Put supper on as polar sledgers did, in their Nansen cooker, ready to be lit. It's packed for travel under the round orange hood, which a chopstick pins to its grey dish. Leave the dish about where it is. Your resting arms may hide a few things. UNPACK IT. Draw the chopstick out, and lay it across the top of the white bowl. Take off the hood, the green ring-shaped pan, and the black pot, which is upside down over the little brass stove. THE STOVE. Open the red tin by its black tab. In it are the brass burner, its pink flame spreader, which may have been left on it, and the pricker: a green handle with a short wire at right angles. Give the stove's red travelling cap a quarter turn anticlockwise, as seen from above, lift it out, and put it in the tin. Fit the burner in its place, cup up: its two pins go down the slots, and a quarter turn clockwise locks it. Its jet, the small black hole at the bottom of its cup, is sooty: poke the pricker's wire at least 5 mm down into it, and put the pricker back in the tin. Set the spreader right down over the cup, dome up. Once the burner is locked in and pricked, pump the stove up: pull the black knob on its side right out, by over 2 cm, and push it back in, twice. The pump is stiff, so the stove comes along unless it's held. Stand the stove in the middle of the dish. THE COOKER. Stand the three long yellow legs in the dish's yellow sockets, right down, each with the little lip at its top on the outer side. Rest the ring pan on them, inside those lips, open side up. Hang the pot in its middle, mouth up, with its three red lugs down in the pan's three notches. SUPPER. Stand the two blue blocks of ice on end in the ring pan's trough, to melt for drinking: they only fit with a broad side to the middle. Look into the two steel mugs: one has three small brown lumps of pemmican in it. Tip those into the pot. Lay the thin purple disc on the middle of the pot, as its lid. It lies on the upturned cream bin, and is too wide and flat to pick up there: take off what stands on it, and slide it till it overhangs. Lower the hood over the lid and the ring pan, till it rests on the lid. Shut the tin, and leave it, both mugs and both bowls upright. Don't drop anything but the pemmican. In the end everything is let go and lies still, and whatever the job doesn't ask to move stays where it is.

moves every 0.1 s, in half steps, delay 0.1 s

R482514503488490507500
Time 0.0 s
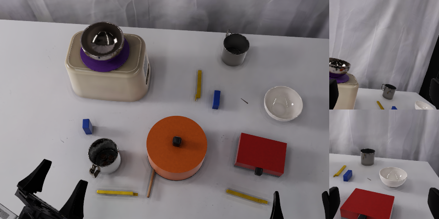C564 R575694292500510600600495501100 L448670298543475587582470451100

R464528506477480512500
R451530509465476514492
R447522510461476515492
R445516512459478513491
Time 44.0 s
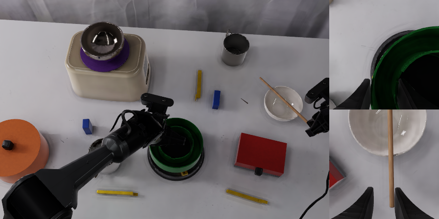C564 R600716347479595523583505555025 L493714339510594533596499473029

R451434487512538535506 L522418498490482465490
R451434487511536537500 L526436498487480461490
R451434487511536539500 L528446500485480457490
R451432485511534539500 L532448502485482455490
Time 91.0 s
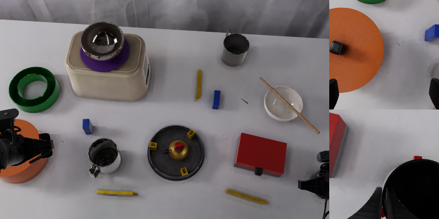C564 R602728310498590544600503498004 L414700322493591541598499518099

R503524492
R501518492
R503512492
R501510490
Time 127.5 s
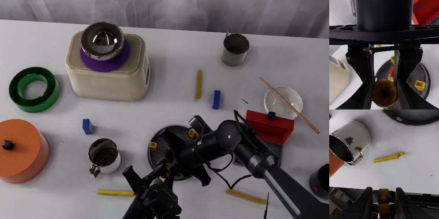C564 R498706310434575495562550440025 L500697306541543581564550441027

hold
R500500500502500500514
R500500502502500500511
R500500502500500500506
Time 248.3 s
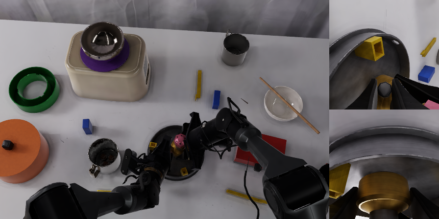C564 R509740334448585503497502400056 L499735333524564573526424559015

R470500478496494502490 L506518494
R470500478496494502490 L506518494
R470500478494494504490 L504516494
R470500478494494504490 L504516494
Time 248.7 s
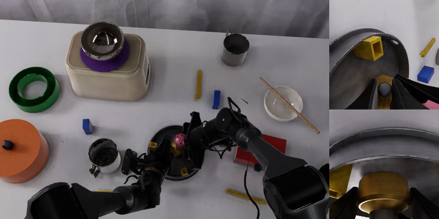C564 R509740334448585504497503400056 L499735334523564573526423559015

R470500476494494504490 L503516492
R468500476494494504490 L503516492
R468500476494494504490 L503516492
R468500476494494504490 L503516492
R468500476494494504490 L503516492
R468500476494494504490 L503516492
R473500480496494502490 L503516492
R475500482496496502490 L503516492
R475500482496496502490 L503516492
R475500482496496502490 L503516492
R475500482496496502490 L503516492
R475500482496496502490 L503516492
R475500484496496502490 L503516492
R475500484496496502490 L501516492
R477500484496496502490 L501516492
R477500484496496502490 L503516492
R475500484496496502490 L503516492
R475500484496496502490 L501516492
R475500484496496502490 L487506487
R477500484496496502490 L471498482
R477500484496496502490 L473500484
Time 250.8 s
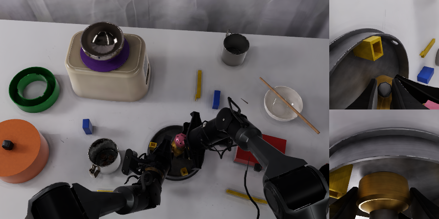C564 R508740334448585503497502400056 L498735333522564573525423559015

R483500487 L481500487
R493500492 L493500490498504500516
R496500494 L495500492498502500516
R496500494 L495500492498502500512
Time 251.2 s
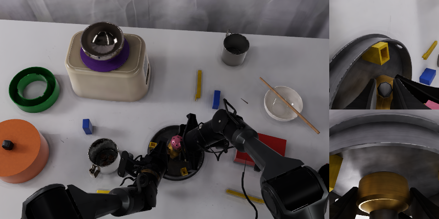C564 R506740333447585503498501400056 L496736332522565572526424560029

R498500496 L498496496
L498496496
L498496496
L488472469
L478446441
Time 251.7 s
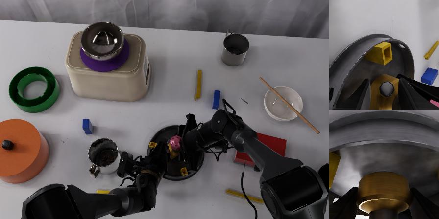C564 R506740332447585502498501400056 L496735331522566572526425560030

L482452449
L490468473
L494484494
L494486500
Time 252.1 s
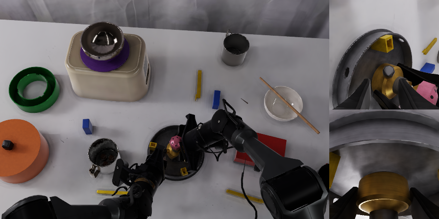C564 R506740332447585502498501400056 L494730324523567571526426562030

L494488500
L494488500
L494488500
L496486500
L496486500
L496488500
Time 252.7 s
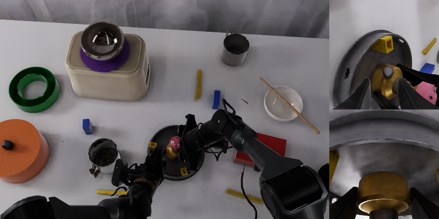C564 R506740332447585502498501400056 L494730324523566571526425561030

L498492500
L498492500
L498492500
L498492500
L498492500
L498492500
L498494500
hold
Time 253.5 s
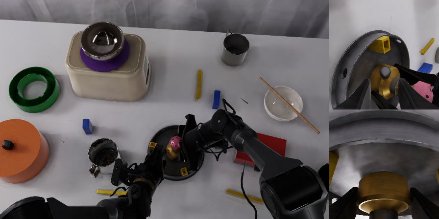C564 R506740332447585502498501400056 L494729325523566572526425560030

hold
hold
hold
R500500500500500500514
R500500500500500500514
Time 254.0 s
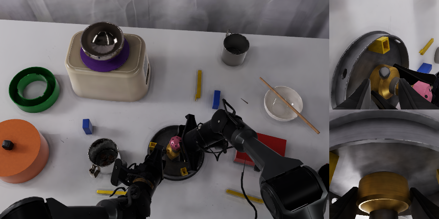C564 R506740332447585502498501400057 L493729325523565572526425560030

R500500500500500500512
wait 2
R502500504
hold
R522466502 L471476510489508493500
R542434501 L441452520479514483500
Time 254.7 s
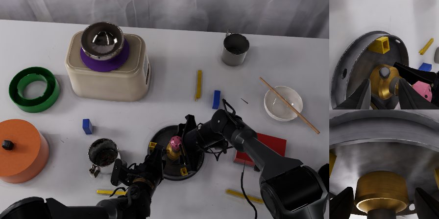C564 R506739331447585501499500400068 L493728325524566571526425561030

R548406499512496497500 L422436525477520480507
R548396499520492493500 L419432524479524479507
R528408496531488490500 L421432519485526483507
R512420493537484487500 L423432517487528485500
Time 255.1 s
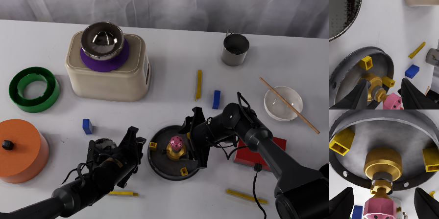C564 R512722331448585507504510401068 L478715331538569562521428567038

R501430492541482485500 L421430517489532491506
R493438490543480485500 L423426519494534494500
R494442494543480485500 L423422519496538498506
R494442496545480487500 L423422519496542500500
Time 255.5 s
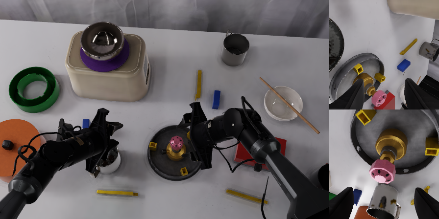C564 R510710329451585519517531406068 L463704336550569553527430566045

R494444496545480487495 L431438515494544502500
R492444497547480487495 L439460510492544505500
R492446497547478487495 L462484501492530503500
R490448497547478487500 L484496495494516500500
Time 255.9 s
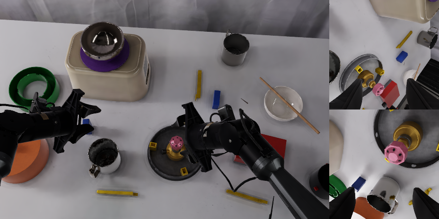C564 R507701328453582533531550419063 L452694340558570542541431559047

R490450497547478487500 L497502492494508498500
R490450497547478487500 L500502496496504498500
R488454495547476485500
R486454495547476485500
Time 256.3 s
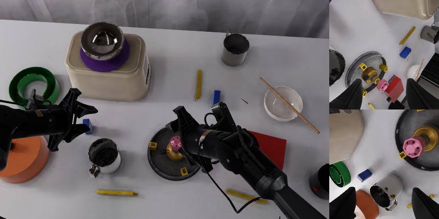C564 R505693326453576545544565438063 L452694339558571540543431559047

R484458495547476485494
R486462495545476487494
R490472499534482492500
R490476499532482492500
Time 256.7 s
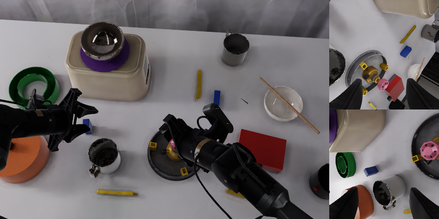C564 R502688324451569554556572459057 L452694339559571539543432559047

R490480499529484490500
R490480499529484490500
R492482501524488494500
R492482499524488494495
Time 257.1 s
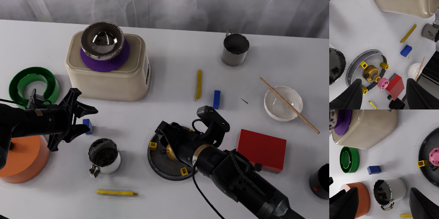C564 R501686323450564558562573472057 L452694339560571538543432559047

R490484497526486492495
R488482495528482492500
R490484497524486494500
R494486500518490497500
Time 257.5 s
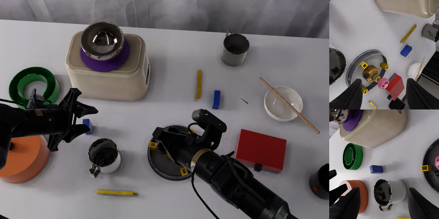C564 R499685322448560560567573485053 L452694339560571538543432559047

R496490502512494499500
R498492502508496499500
R500492502508498499500
R500492502506498500500
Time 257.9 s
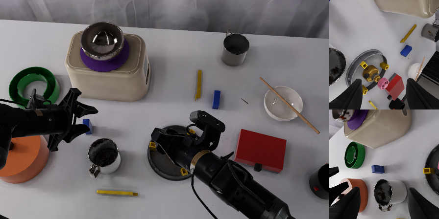C564 R499685322447559561568573488053 L452694339560571538543432559047

R500492502506498502500
R500492504
R500492502
R498492502
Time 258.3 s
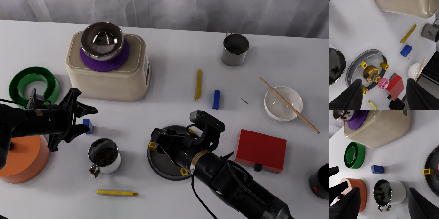C564 R499684322447559561568572489053 L452694339560571538543432559047

R498492502
R498492502
R498492502
R498492502
R498494502
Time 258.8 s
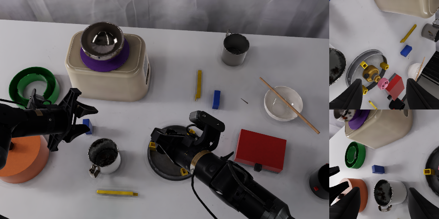C564 R498684322447558561568573490053 L452694339560571538543432559047

hold
hold
hold
R494498494514490493500
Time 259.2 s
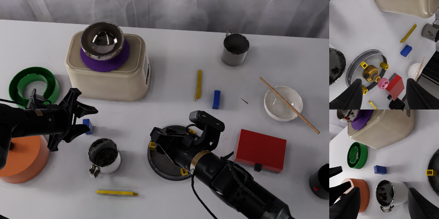C564 R498684323446558562567573490053 L452694339560571538543432559047

R485494489525482488500
R479492485533474484500
R475492484537470483500
R475494484537470481494
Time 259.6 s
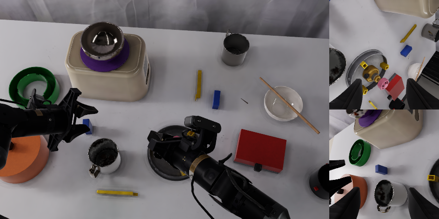C564 R496683321443552563572569509053 L452694339560571538543432559047

R475496482539468481494
R475498482537468481494
R473500480537468481500
R473502480537468481500
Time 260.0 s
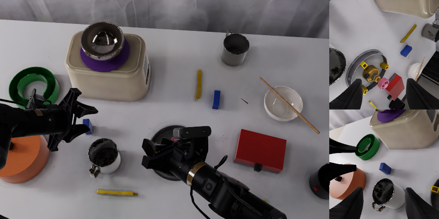C564 R492683318436546562574557534045 L452694339560571538543432559047

R473506480535466482500
R471514480533466482495
R470520478531466480495
R471530480531464478495
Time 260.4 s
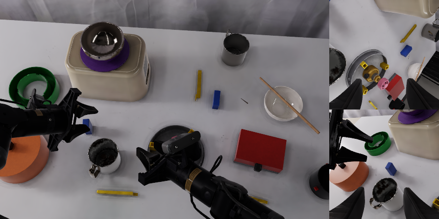C564 R488683315429540558570542558041 L452694339560571538543432559047

R469542480528464476500
R469552480524462474500
R471558480522462474500
R473568482518462475495
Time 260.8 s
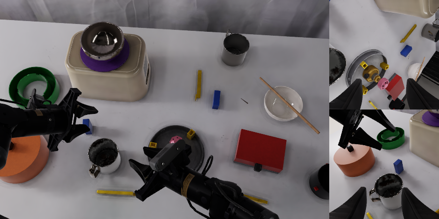C564 R482688311422541547559522578039 L452694339560571538543432559047

R473574484516462475495
R475584486514462473495
R475590484512460473500
R477594486508460473500
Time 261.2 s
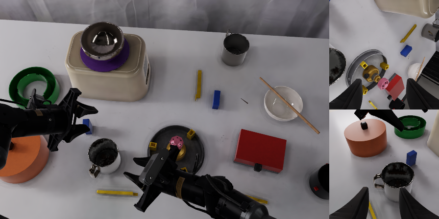C564 R478700308419548533542509590032 L452694339560571538543432559047

R477592488506462476500
R481568493505472482500
R484568495503474484495
R484566499501476486495
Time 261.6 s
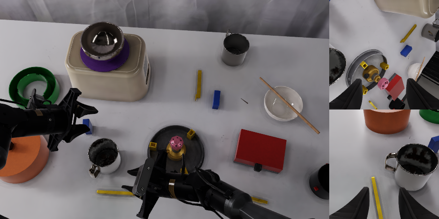C564 R475713304420557518524503597030 L452694339560571538543432559047

R486568499501476486500
R490552501501484490500
R494542502499488492500
R494538504500490494500
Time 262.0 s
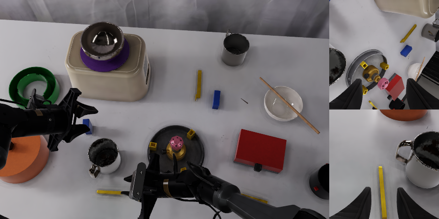C564 R473721303422562509513502599028 L452694339560571538543432559047

R494538506500492494500
R496534506500494494500
R496528506500496496500
R496526506500496496500
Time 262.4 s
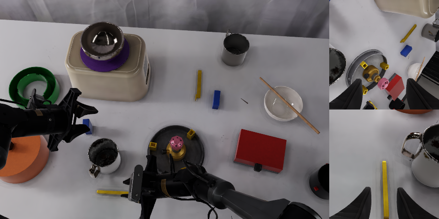C564 R472726302423564505508502600028 L452694339560571538543432559047

R497524508
R497524508500496496500
R497522508
R499516508
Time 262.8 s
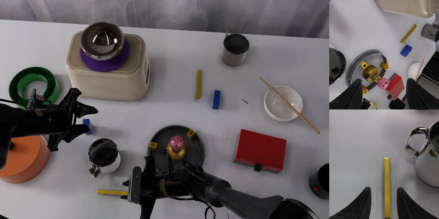C564 R471729302424565502505502600028 L452694339560571538543432559047

R501512508
R501508508
R501508510
R501508510
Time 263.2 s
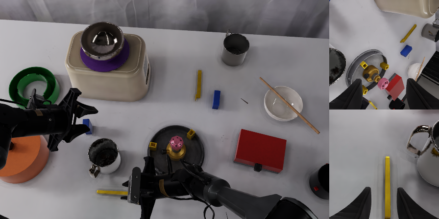C564 R471730302424565502504501600028 L452694339560571538543432559047

R501508508
R501508508
R501508510
R501508508
R501508508
R501508508
R501508510
R501508508
R501508510
R501508508
R501508510
R501508510
R501508508
R501508510
R501508508
R501508508
R501508508
R501508510
R501508510
R501506508
R501504508
R498504506
R498504506
R498504506
R498504506
R500504506
R501504508
R500504506
R500504506
R500504506
R500504506
R500502506
R500502506
R500502506
R500502506
R500502506
R500502506
R500502506
R500502506
R500502504
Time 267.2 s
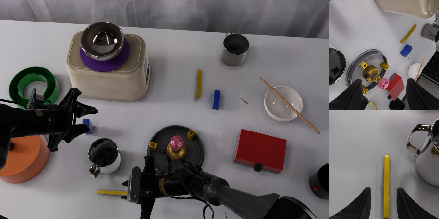C564 R471730302424565502504502600028 L452694339560571538543432559047

R500502504
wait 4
R498532504
R496562504
R496558504
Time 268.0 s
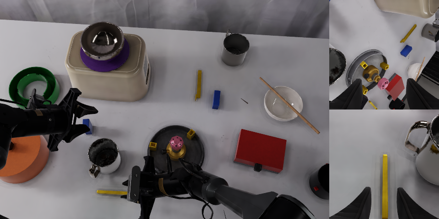C564 R471735303424565502505502600028 L452694339560571538543432559047

R498548500
R498538496
R500526494
R499514492
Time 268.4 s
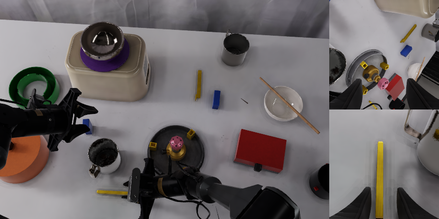C564 R471742305425566503506501600028 L452694339560571538543432559047

R501504490
R501502490
R501502490498498502472
R501502490498498502471
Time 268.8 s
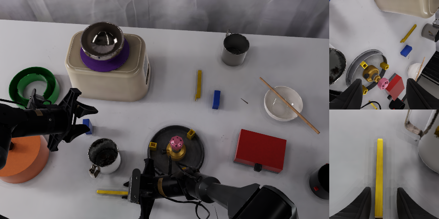C564 R470742305424565503505501600014 L452694339560571538543432559047

R501502490498498500486
R501504492498498500493
R501502492498500500493
R501502490498498500493
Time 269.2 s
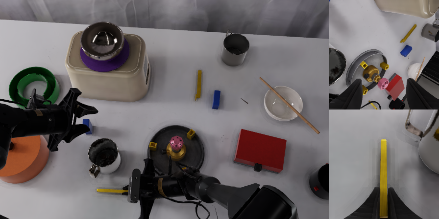C564 R470742305424565503505501600008 L452694339560571538543432559047

R503482490
R503460490
R503442492
R502428496
R502446500
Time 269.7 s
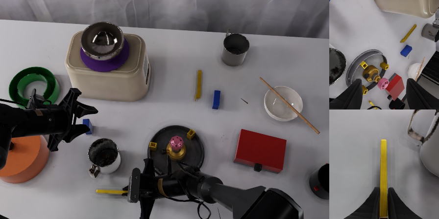C564 R471736303425566501504503600008 L452694339560571538543432559047

R500466502
R500484502
R500488502
R500486504
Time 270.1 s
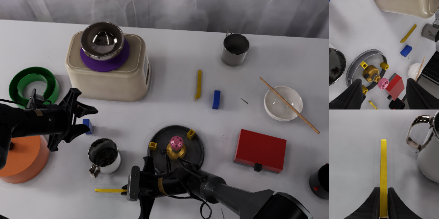C564 R471734303425566501504504600008 L452694339560571538543432559047

R500488502
R500486502
R498486502
R498486502
R498486502
R498486502
R498486502
R498488502
R500494500
R500496500
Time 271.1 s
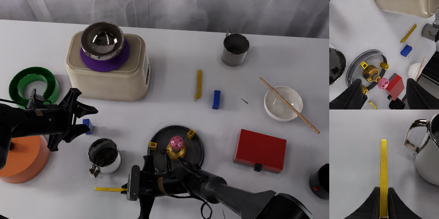C564 R471732303424565502504503600008 L452694339560571538543432559047

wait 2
R520476495496516502493
R539454489492532505493
R553440486488544507493
R555440486487548509493
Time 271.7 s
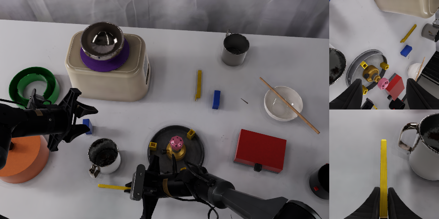C564 R476725303424564511518504598008 L452694339559571538543432559047

R551446486485548511493
R549450491483546511493
R548454493481546513493
R546456495481546513493
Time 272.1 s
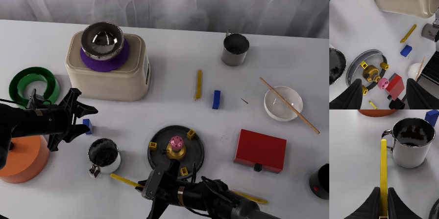C564 R484714302425560527542512590008 L452694339560571538543432559047

R542462497479544515493
R540466501479544515493
R536470504477544516493
R534474504475542516493
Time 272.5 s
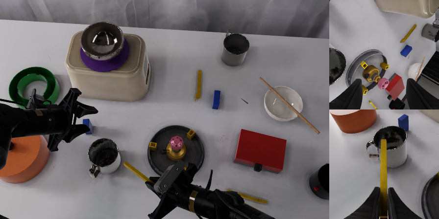C564 R491707303428556541562524575008 L452694339559571538543432559047

R530478506473540516493
R529482508473540518493
R527484510473540516493
R523484512473538516493
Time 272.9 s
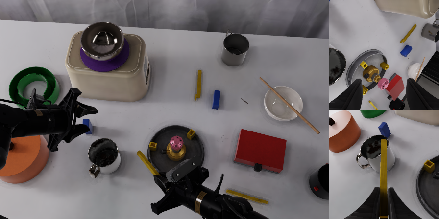C564 R496702305434556550574540554008 L452694339559571538543432559047

R519482515471538518493
R515482517471538518493
R513482517471536518493
R511484517471536518493
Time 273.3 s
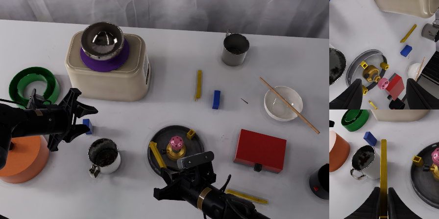C564 R500699308440557556579553530008 L452694339559571538543432559047

R509486517469534518493
R509488519469534518493
R509492521469534518493
R511496521469534516493
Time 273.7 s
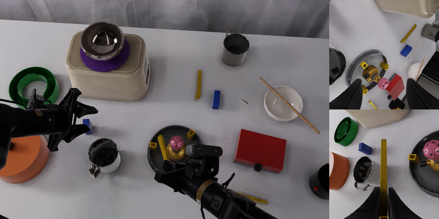C564 R501696311445560558576565505008 L452694339559571538543432559047

R510500523467536516493
R510504525467536516493
R508506526465536516493
R508506526465534516493
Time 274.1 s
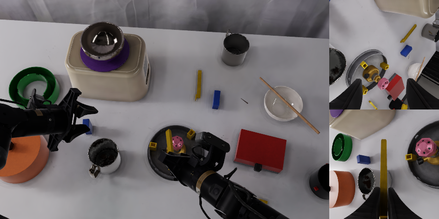C564 R503694315451564558567571478008 L452694339559571538543432559047

R506508526465532516493
R504510526465532516493
R502512528465532516493
R500512528463532517493
